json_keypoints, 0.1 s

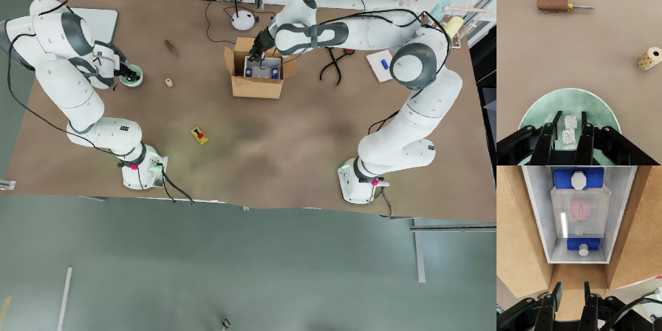R 457 19 227, -1 55 -84, -100 -3 -1, 36. L 447 631 32, 31 -35 -88, -70 -71 3, 31. Camera -317 -10 1201, 26 1 -97, 6 -100 1
{"right": {"points": [457.8, -46.5, 327.6, 484.9, 19.9, 227.4, 429.1, 18.3, 226.8]}, "left": {"points": [409.6, 672.1, 137.8, 429.3, 612.6, 32.3, 465.2, 648.8, 30.9]}}

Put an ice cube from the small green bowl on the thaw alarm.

{"right": {"points": [436.1, -44.4, 362.6, 462.2, 20.6, 261.2, 406.3, 15.8, 259.2]}, "left": {"points": [409.8, 670.5, 132.5, 430.9, 613.7, 25.8, 466.6, 649.8, 25.8]}}
